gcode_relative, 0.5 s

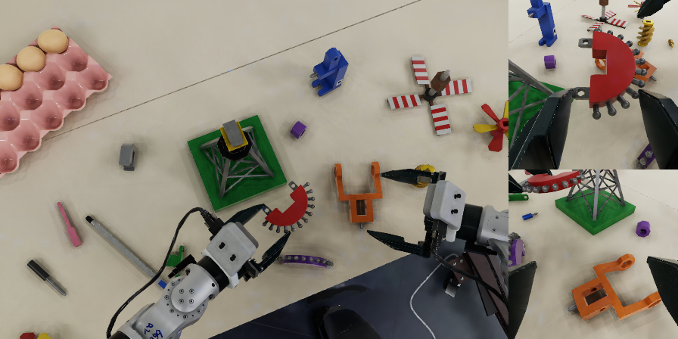R 234 -173 90, 57 76 -31, 81 -58 4, 82. L 260 -15 93, 38 -89 -26, -92 -39 -1, 49. Camera 141 53 829, 26 -9 -96, -33 -94 0

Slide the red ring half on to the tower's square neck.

T2 G91 G1 X27.2 Y-22.7 Z11.3 A-2.1 B3.7 C18.8 S5.2
